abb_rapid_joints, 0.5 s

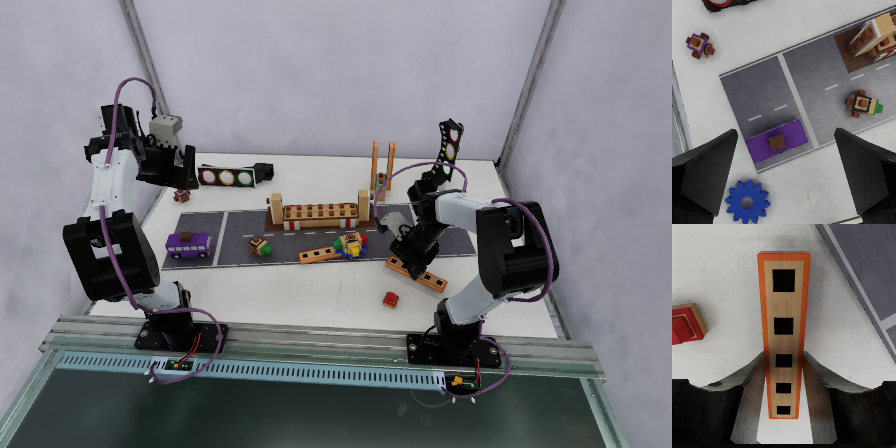R joints 16 71 40 -44 -12 -41, 197 -237 43, 17 26 -95, 85 -53 1, 31. L joints 21 63 66 -48 28 24, 288 349 238, 76 -20 -62, -26 -97 0, 87. Camera -459 -83 819, 72 5 -69, 6 -100 -1
T_ROB_R: MoveAbsJ [15.8,70.9,39.5,-44.4,-12.0,-40.9], vmax, fine, tool0;
T_ROB_R: g_MoveTo 31.0;
T_ROB_L: MoveAbsJ [21.3,62.6,65.8,-47.5,27.6,24.5], vmax, fine, tool0;
T_ROB_L: g_MoveTo 87.4;

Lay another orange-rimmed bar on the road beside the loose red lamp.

T_ROB_R: MoveAbsJ [16.5,71.1,39.9,-44.9,-14.1,-41.7], vmax, fine, tool0;
T_ROB_R: g_MoveTo 0.0;
T_ROB_L: g_MoveTo 87.2;
